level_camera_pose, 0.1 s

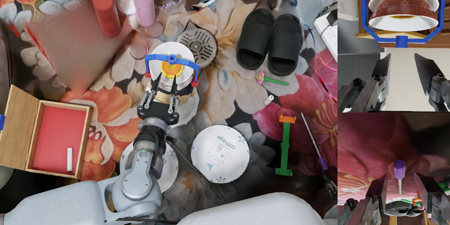R 496 1404 119, -22 74 64, -95 0 -32, 37. L -3 992 297, 20 35 91, -98 3 20, 31. Camera 1436, 0 98 21, 100 0 0
R624851280478574564405500468037 L499748324520535591402503520031

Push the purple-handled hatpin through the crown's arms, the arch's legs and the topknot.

R623855284478573564405500468036 L499748324520535591402503520032
